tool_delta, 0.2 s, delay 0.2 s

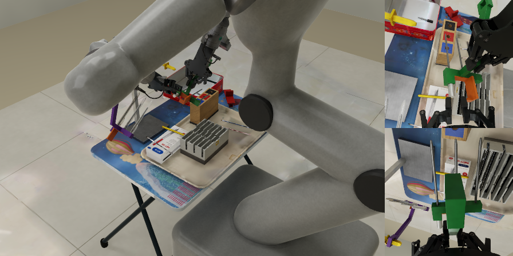R -5 639 1073, -40 91 -13, 82 29 -48, 10. L -69 638 1030, 44 72 54, 88 -22 -42, 14. Camera 860, 0 61 80, 100 0 0

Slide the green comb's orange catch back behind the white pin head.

R500500500500500500490 L491551511535515551499
